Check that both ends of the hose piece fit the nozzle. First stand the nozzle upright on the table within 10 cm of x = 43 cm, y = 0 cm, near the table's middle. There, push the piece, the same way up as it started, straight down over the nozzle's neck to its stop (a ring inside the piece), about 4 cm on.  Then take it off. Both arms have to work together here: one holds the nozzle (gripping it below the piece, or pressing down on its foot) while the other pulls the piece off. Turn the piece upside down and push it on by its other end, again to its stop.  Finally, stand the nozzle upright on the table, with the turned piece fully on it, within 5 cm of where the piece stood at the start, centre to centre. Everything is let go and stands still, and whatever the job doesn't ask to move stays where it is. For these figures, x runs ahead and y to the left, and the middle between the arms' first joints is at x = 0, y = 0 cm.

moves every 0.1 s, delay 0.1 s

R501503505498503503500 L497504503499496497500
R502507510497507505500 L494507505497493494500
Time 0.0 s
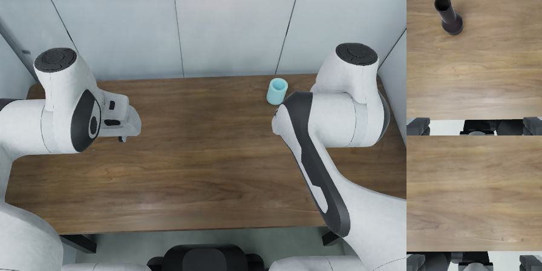C561 R565676345499600497600501500079e567618228 L439673344499600500600501501078e442619224

R504512519494512509500 L489513509495487489500
R506516526492516513500 L486519513492482485500
R508519532491519515500 L483522517491480483500
R508520535490520516500 L482523520490479483500
R508520536489520516500 L483522523490478483500
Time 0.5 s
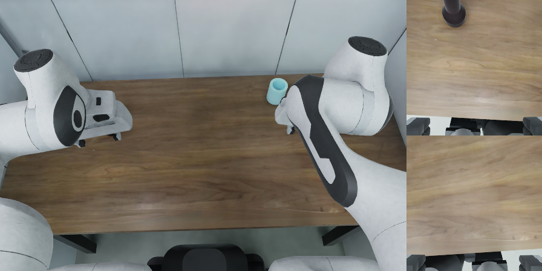C561 R567681351486599491598512486078e567615237 L434678345513599496598488517078e441616229

R507519536489520515500 L483521524490478483500
R507518536489520515500 L484521524490478483500
R507518535489520515500 L483521524490478483500
R507518535489520515500 L483521523490478483500
R507517534489520515500 L482520523490478483500
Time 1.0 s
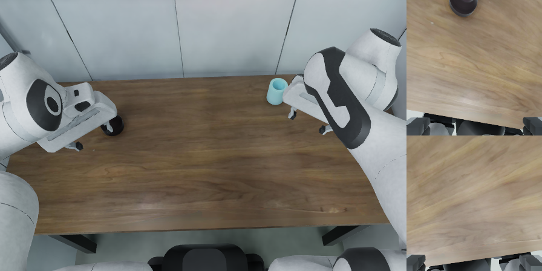C561 R569688363465592484588527461078e569610256 L428685351536593492586471543078e439612241

R507517534489520515500 L482520523489478483500
R507516533488520516500 L481520523489478483500
R507516532488519516500 L481520522489478482500
R507516532488519516500 L482520521489479482500
R507516533488519516500 L482520520488479482500
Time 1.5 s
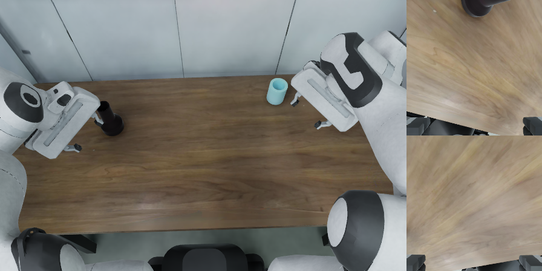C561 R572695374445582485570535438078e571610273 L422693357556583496563460566078e436610254

R507516533488519516500 L482520520488480481500
R508516533488519516500 L482519520488480481500
R508516533488519516500 L481519520488480481500
R508516533488518516500 L481519521488480481500
R508516534488518516500 L482519521488480481500
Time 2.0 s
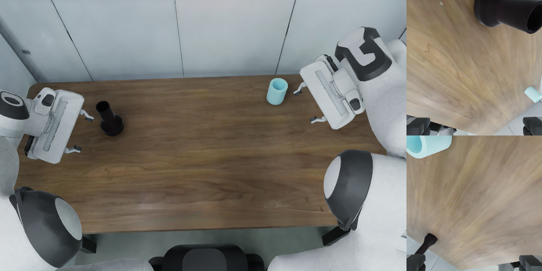C561 R574702386428569491546537419078e574614289 L415700363572569506535457584078e432610268

R508517534488518516500 L483520522489480481500
R508517534489518517500 L483520523489481481500
R509518533489519517500 L484521523489481480500
R509518532489519517500 L484521524489481480500
R509519531488518517500 L484521525489480480500
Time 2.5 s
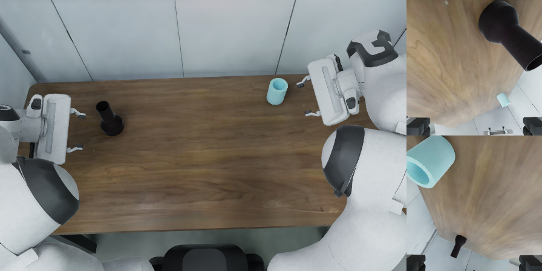C561 R576709397416554502518533407078e577620302 L410707369582553519503462593078e428613280

R509519531489518517500 L485521525489480481500
R509519531489518517500 L486521525490481481500
R509520531489518516500 L487521525490481480500
R508520530489518517500 L487521526490481480500
R507519529490517516500 L488521525490482481500
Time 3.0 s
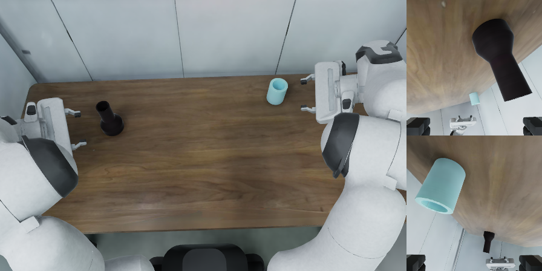C561 R580718409409538520487520403078e581627313 L405715378585537539468477592078e424618292

R505514522492512513500 L490516520493487485500
R505512520493510511500 L492514518494489486500
R504509518494510511500 L493511517494490487500
R504507517494509510500 L494509516495490488500
R503507514495508509500 L495509515495491489500
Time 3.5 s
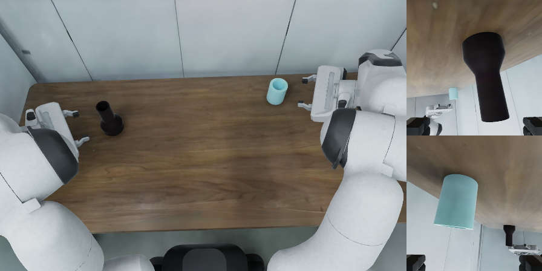C561 R581723415409529529473510404078e583632318 L403720383582529549452488587078e422621298

R503506511496506507500 L496507512497494491500
R502505510497506507500 L496507510497495492500
R502504510497506506500 L496506510497495492500
R502504511497506506500 L496506511497494492500
R503505511496506506500 L496507511497494492500
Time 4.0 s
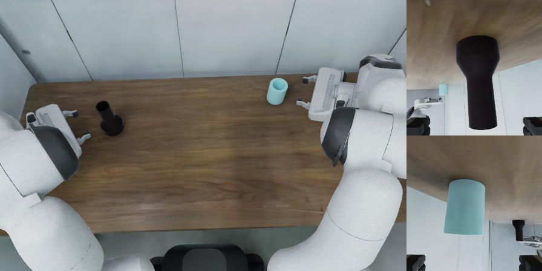C561 R582725418409524535465505406078e585635321 L402722386580525555445494583078e421623301

R503505510497505505500 L497507510498495493500
R502504508498504504500 L497506508498497494500
R501502506498503503500 L498504506499498495500
R501500505499503503500 L498503505499499496500
R501499504499502502500 L498502505499499496500
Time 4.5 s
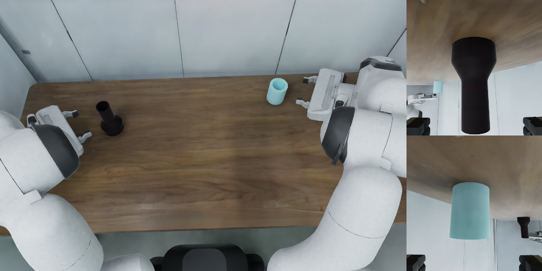C561 R583727420410522537462501407078e585636322 L401724387578523558441498581078e420624302

R501499504 L498502505499499497500
R501500503 L498502504
R500501503 L499501503
R500501502
hold
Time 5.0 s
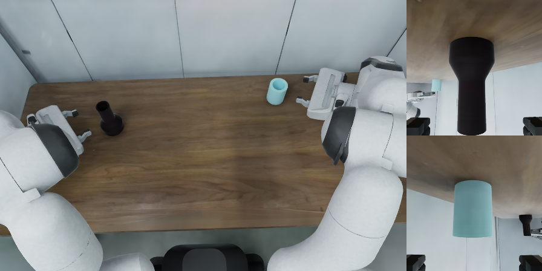C561 R583727421410521538461500408078e586637322 L401724389578521559440500580078e420625303

hold
hold
hold
R492511503500500501500 L509508504501500498500
R484521506 L519516509502500497500
R475528511501500502500 L528522514503501496500
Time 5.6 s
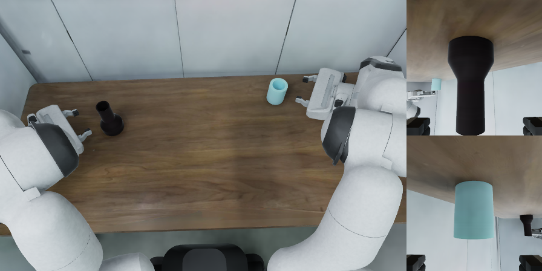C561 R582728421410521539460499408078e586637323 L402724390578520559440501580078e419625304

R471530512 L531524515504501497500
R476524510503499501500 L524519512504501499500
R478516510503499500500 L520513511504501500500
R481509510503499499500 L517508511503501501500
R483505509503499499500 L516505511503501502500
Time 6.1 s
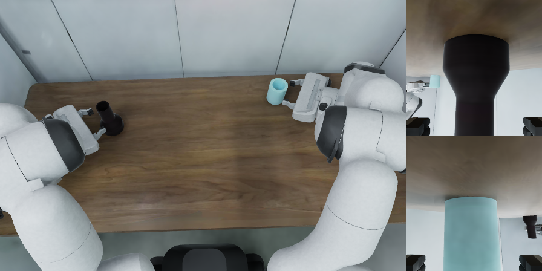C561 R573736425410518539460497408078e585642327 L411731395580514559440503580078e420629309

R484503508503499499500 L516504510503501502500
R486503506503499499500 L514505508503500503500
R488504505503500498500 L511505507502500503500
R490504504502500498500 L510506506502500504500
R490503503502500498500 L509506506501500504500
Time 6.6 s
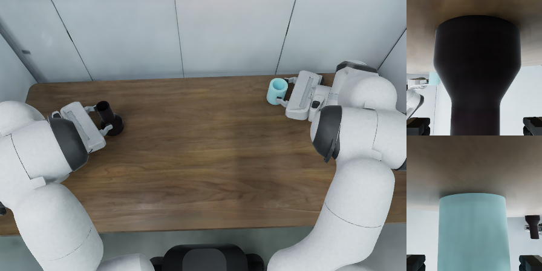C561 R568737428410517539460497408078e583643328 L416730398580511559441503580078e421630311

R489502503502499498500 L509506506501500505500
R490502503502499498500 L509506506501500505500
R493502502502499498500 L506507504501500505500
R495502501 L504507503501499505500
R497502500 L502507502500499505500
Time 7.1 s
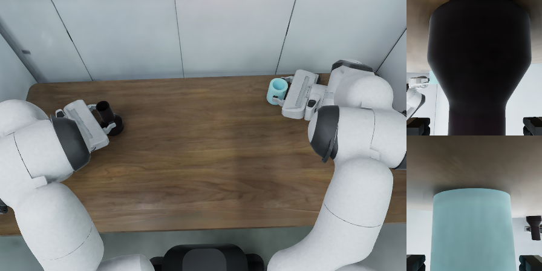C561 R565737429410517539460498408078e582643329 L418730400581510558441503581078e421630311

R498502500 L502507502500499505500
R498502500 L502507501500499505500
L502507501500499505500
L502506501501500505500
L502504500501500503500
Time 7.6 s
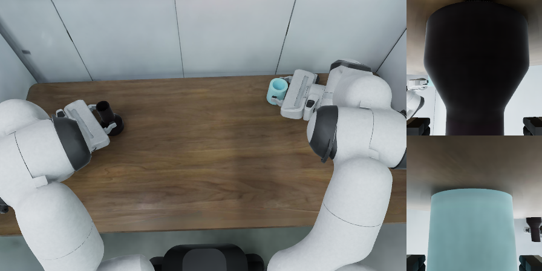C561 R564737429410517539460499408078e582643329 L418731400580512559441502580078e422630312

R502500499 L501502499
hold
L499500498
L499500498
L499500498
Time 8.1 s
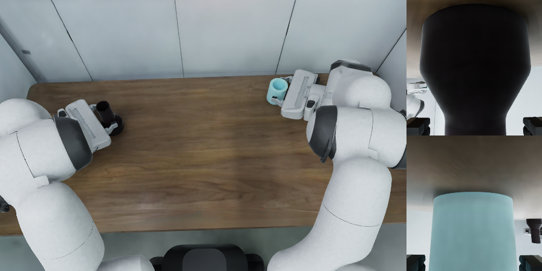C561 R565738429410518539460500408078e582644329 L419732400580514559441500580078e422630312

hold
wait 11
R500499500500500501460 L500498500500500500460
R500499500500500500460 L500498500500500500460
R500500500500500500460 L500498500500500500460
R500500500500500500460 L500498500500500500460
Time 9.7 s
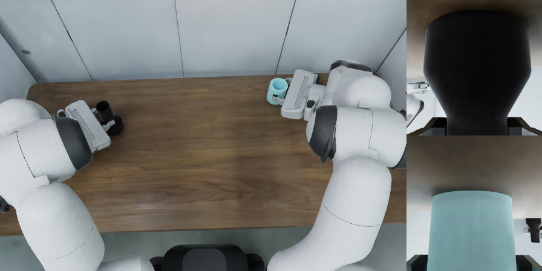C561 R565737429410518539461500408063e581644329 L418732400580514559440500580043e422630312

R500500500500500500460 L500499500500500500460
R500500500500500500460 L500499500500500500460
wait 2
R500490500 L502490499
R500481500 L504482499
R497467498 L516476497500502500490
R493455495499499499490 L526473494499503500490
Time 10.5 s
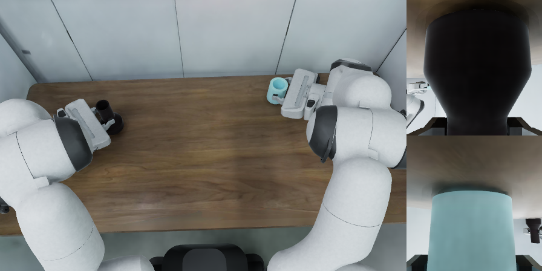C561 R565736429409517539461500408063e581643328 L419730400580513559441499580043e423629311

R492456493 L528477492498503500490
R484457486497497497490 L536485490497504500490
R478461480496496495490 L540493489496504501490
R474465476496496493490 L544499489496504501490
R469469474495496492490 L547501489496504501490
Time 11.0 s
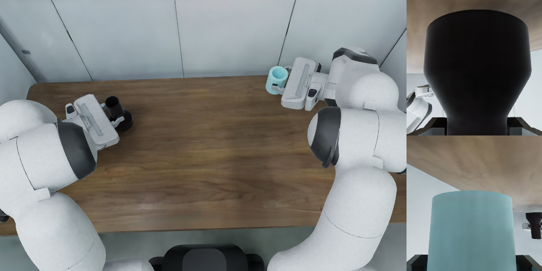C561 R560721429409516537463502407063e579635322 L431723398583511555445498584043e427624306

R466472471495496492490 L548501489497504501490
R465476470495496492490 L547501490498503502490
R464478469496496492490 L547501490499503502490
R464479469496496491490 L547501490499504502490
R464479469496496491490 L546501490499504502490
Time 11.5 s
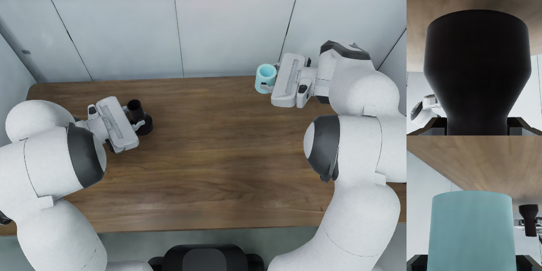C561 R547710421408522531468502405063e573625312 L451724394587511548452501588043e433622303

R464478469496496491490 L546501490499504503490
R464478469496497491490 L547501490500503503490
R465478469496497491490 L546500490500503503490
R465479469496497491490 L547500490500504503490
R465479469497496491490 L547501490500504503490
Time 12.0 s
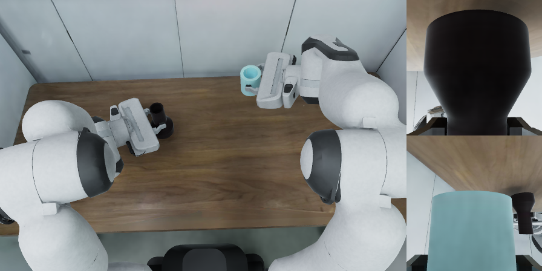C561 R532702413408528526473501404063e568619302 L469724390590512542457501590043e437620301

R465480469497496491490 L546501490500504503490
R465482469497497491490 L546502490500504503490
R464484469497497491490 L547502490500503503490
R465486470497497491490 L546501491500503503490
R464489469497497491490 L542504492500502503490
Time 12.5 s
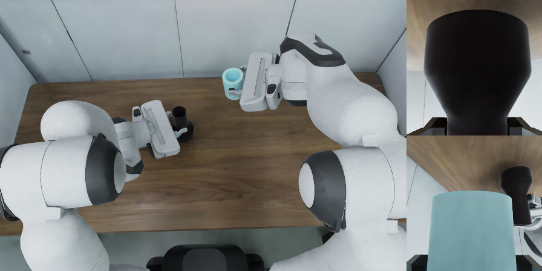C561 R518695404408534520479501402063e565615293 L487724387592512537463501593043e442619300

R463492469497497491490 L537506493
R464495470498497491490 L532508494
R464498470498497490490 L522511496
R464501470498497490490 L514514498
R466502472498497491490 L508516500
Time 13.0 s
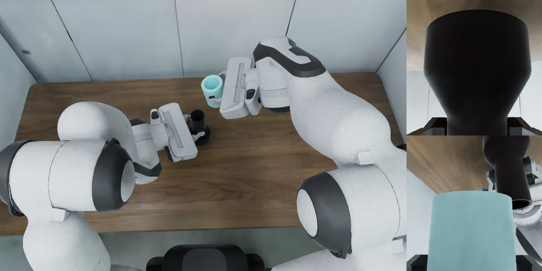C561 R504693396409539516483500401063e562613286 L498725384593512535464500593043e445619300

R477502479499498492490 L504515502
R483504482499499494490 L503516503
R487506486500500495490 L503515503
R488507487500501496490 L504514504
R488507488500501496490 L504513504
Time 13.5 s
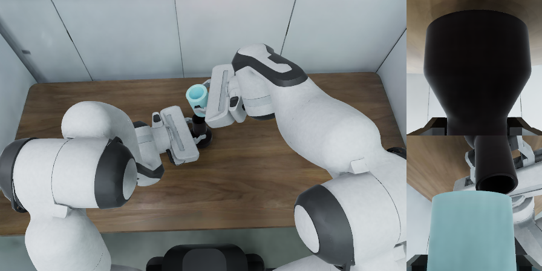C561 R494695389411543512487499401063e561612284 L498728383593513536464500593043e446620301

R489505490500502497490 L504511505
R491504492501502497490 L504510505
R493504494501502498490 L504510506
R494504495501502498490 L504510506
R494505495 L504510506
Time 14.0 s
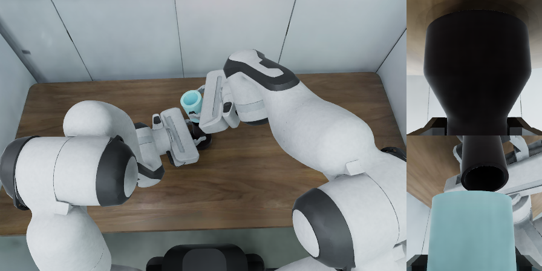C561 R490698386411545511487498401063e560612283 L498730383592513536464500593043e446621302

R494506495502502498490 L504510506
R495504496502501498490 L505509507
R497503498502501498490 L505507507
R498501499502501498490 L505506507
R499501500503501498490 L505506507
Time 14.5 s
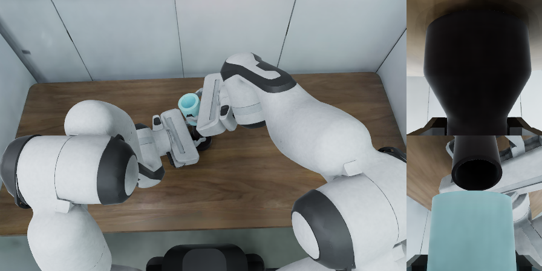C561 R489699385411545511486497401063e559612283 L498731383592514536464500593043e446622303

R499501500503501498490 L505506507
R499501500502501498490 L504505506
L502505505
L499503504
L498501502
L497501500
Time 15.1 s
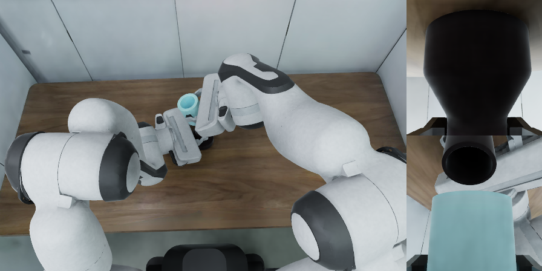C561 R488700385412546512486499401063e559612283 L500732385592513536464500593043e446623305

R502498500 L498501499
R501498500 L498501499
R501498500 L498501499
R501499500 L498501499
R501499500 L498501499
L499501498
L499501498
L499501498
L499501498
L499501498
L499501498
R498503500500500497490 L499501498
R495506501499500493490 L499501498
R493509502498500490490 L499501498
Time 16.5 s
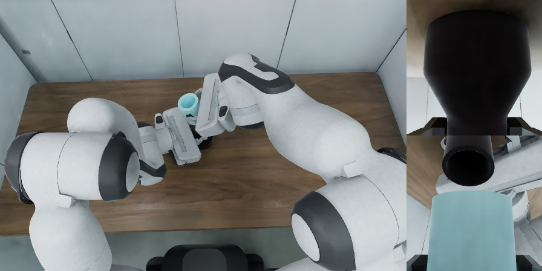C561 R488700385413547513485500401063e559612283 L500732385592514536464500593043e446623305

R492510502498500488490 L499501498
R493511503498499491490 L499501498
R495512504498499494490 L499501498
R498512505498499496490 L499501498
R501515505498500497490 L499501498
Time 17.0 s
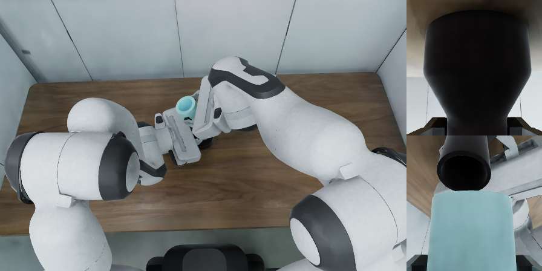C561 R487702384417553513485501401063e558612283 L500732385592514536464500593043e446623305

R504515505498499497490 L499501498
R506514504498499497490 L499501498
R510511503499499497490 L499501498
R513510503 L499501498
R511508503 L499501498
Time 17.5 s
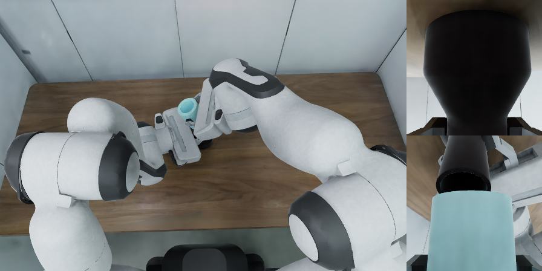C561 R489705385417555514484500401063e558612284 L500732385592514536464500593043e446623305

R512507501 L499501498
R514507500499498498490 L499501498
R516507499500498501490 L499501498
R517506497500497504490 L499501498
R518505496501498509490 L498501499
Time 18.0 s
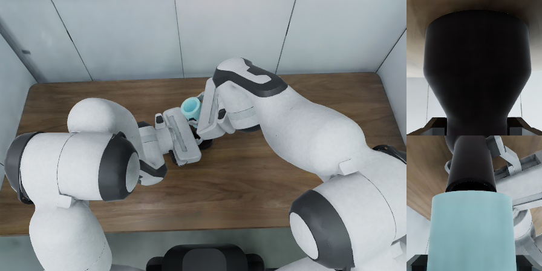C561 R491705385417554514484500401063e559612284 L500732385592514536464499593043e446623305

R519505496501499513490 L497501499
R518505497502499515490 L496501500
R518505497502499517490 L495501500
R515507498502499517490 L493501501
R513509499502499518490 L493501501
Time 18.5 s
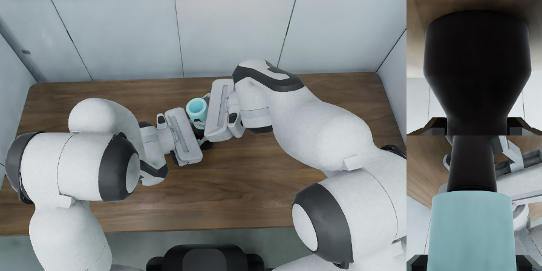C561 R494705384409539514485500401063e560613285 L501732384593514535465499594043e446623305

R510512500502499517490 L493501501
R507515501502500515490 L493501501
R504518502501500512490 L493501501
R501519503501499509490 L493501501
R499518503500499507490 L493501501
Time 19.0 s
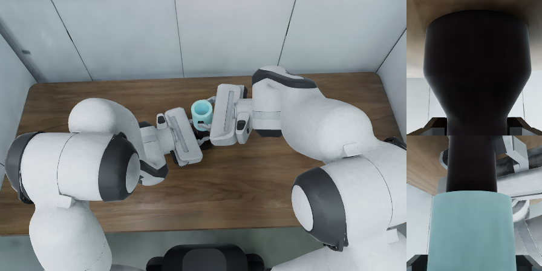C561 R497707384403521515485500401063e561614290 L501732384593514535465499594043e446623305

R498518504500499505490 L493501501
R498517504500499503490 L494501501
R497516504 L494501501
R497515504 L494501501
R497516504 L495501501
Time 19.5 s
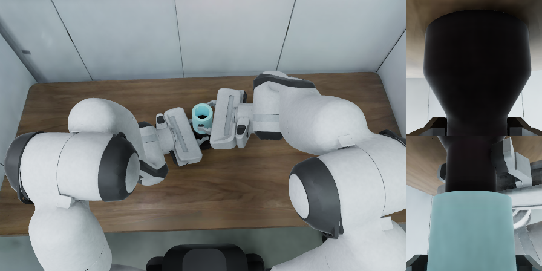C561 R496711384403517516484501401063e561616295 L501732385593514535464499593043e446623305

R497516504 L495501501
R497515504 L495501501
R497512504 L495501501
R497509504 L495501501
R497507504 L495501501
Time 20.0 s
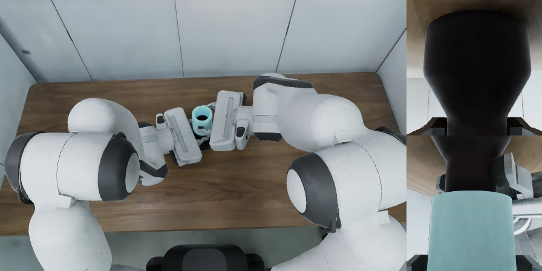C561 R496714384403517516484501401063e561617297 L501732385592514535464499593043e446623305

R497506503 L495501501
R497506503 L495501500
R498506503 L496501500
R498506502 L496501500
R499506501 L497501499
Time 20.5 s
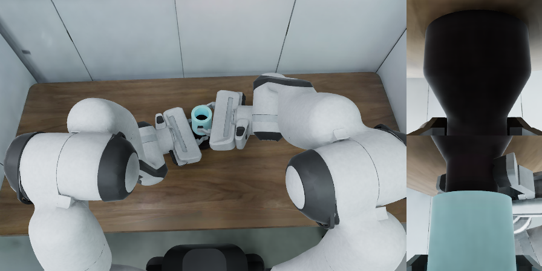C561 R496714385402515515485500401063e561617298 L500732385592514536464499593043e446623305

R499506501 L498501499
R499506501 L498501499
R500506501 L498501499
R500501501 L498501499
R500496501499500497490 L499501499
R500491501499500497490 L499501499
R500486501499500497490 L499501499
R500481501499500497490 L499501499
R500476500499500497490 L499501499
R500471500499500497490 L500501498
R501469499499500496490 L500501498
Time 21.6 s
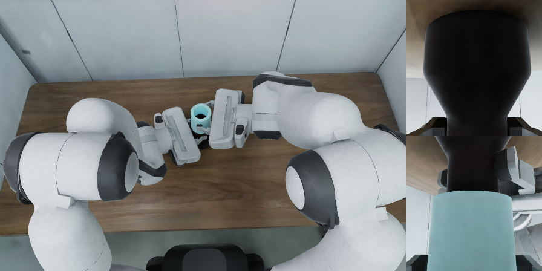C561 R495712385402514514485500401063e561617298 L499732385592514537463499593043e446623305

R502467499499500496490 L501501497
R502466498499500496490 L502501497
R503464498505499495490 L502501496
R503462498511498494490 L503501496
R503469498533495491490 L503501496
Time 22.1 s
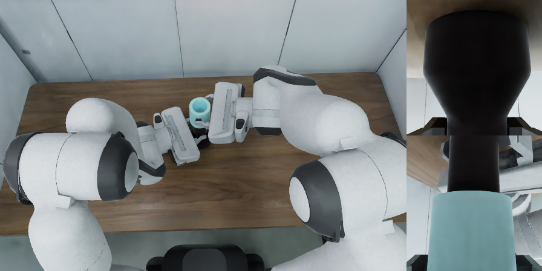C561 R495704385402514514486502401063e561615293 L498732386592514537463499593043e446623305

R503478497551492488490 L503501496
R504489495545493489490 L503501496
R504495495552492487490 L503501496
R504497495558491486490 L503501496
R504497494547492488490 L503501496
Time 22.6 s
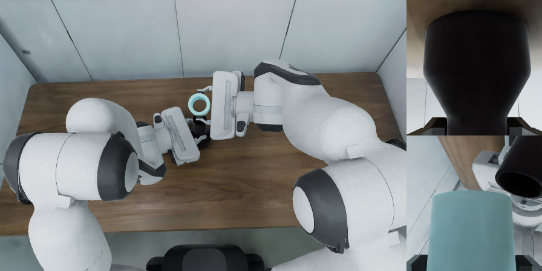C561 R495698386402514514495555416063e561614289 L498732386592514537463499593043e446623305

R503497494553491487490 L503501496
R503497494558490486490 L503501496
R503497494548492488490 L503501496
R504497495554491487490 L503501496
R504496495559490487490 L503501496
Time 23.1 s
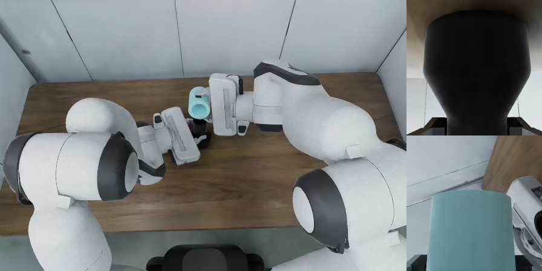C561 R495698386402514514509594469063e561614289 L498732386592514537463499593043e446623305

R504496495548492488490 L503501496
R504496495553491487490 L503501496
R504496495559490487490 L503501496
R504496495548492488490 L503501496
R504496495553491487490 L503501496
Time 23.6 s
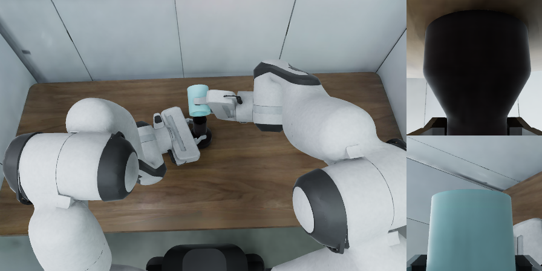C561 R495698386402515515519591537063e561614289 L498732386592514537463499593043e446623305

R504496495559490487490 L503501496
R504496495548492488490 L503501496
R504496495554491487490 L503501496
R504496495559490487490 L503501496
R504496495548492488490 L503501496
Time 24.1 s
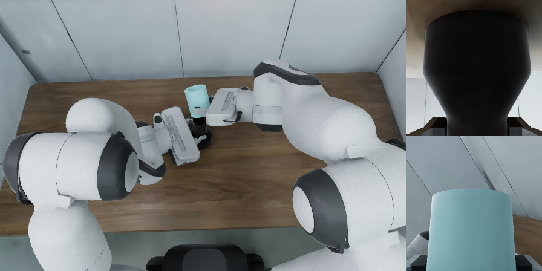C561 R495698386402514515520546586063e561614289 L498732386592514537463499593043e446623305

R496503496537493486490 L503501496
R488509496527494483490 L503501496
R486513496518496485490 L503501496
R486514497511497489490 L503501496
R490514499506498493490 L503501496
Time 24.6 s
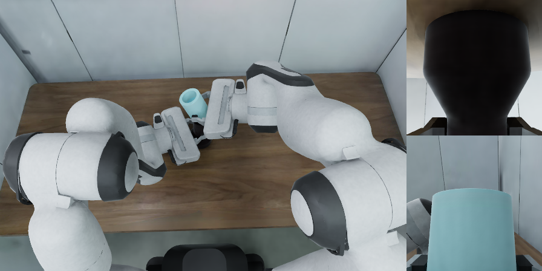C561 R492701385403521515516505599063e560614289 L498732386592514537463499593043e446623305

R493515502503499495490 L503501496
R496514503502500496490 L503501496
R496513504502500497490 L503501496
R497511504502501497490 L503501496
R498509503501501497490 L503501496
